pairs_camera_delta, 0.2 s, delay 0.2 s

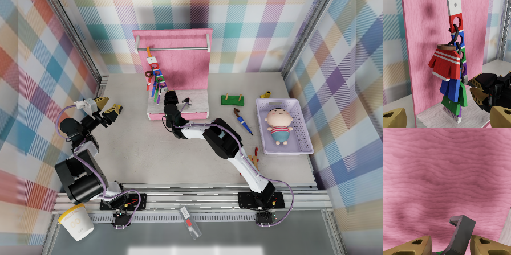R -102 -174 1024, -6 -86 50, 10 49 86, 25. L -335 -100 837, 63 -71 30, 77 55 -33, 57. Camera 954, -1 -50 -87

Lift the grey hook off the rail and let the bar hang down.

R: position x=+35 y=+32 z=-26 rotation rx=-5.3 ry=+6.2 rz=-11.9 grip=-1 | L: position x=+0 y=+0 z=+0 grip=-1
